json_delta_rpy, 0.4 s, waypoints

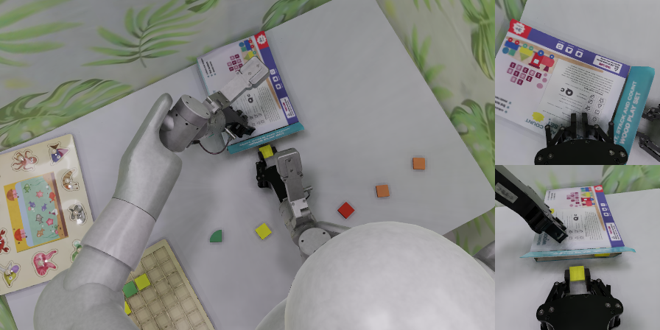R 377 -85 24, 89 -9 -44, -10 -99 0, 23. L 476 -65 51, 17 -49 -85, -95 -32 -1, 9. Camera 120 92 1124, 23 -11 -97, -44 -90 0

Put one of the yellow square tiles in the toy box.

{"right": {"position": {"x": 12.5, "y": -1.7, "z": 0.0}, "rotation": {"roll": 0.0, "pitch": -0.4, "yaw": -0.5}, "grip": 0.18}, "left": {"position": {"x": -4.4, "y": 5.4, "z": -9.8}, "rotation": {"roll": 1.1, "pitch": 1.0, "yaw": 0.3}, "grip": 0.14}}
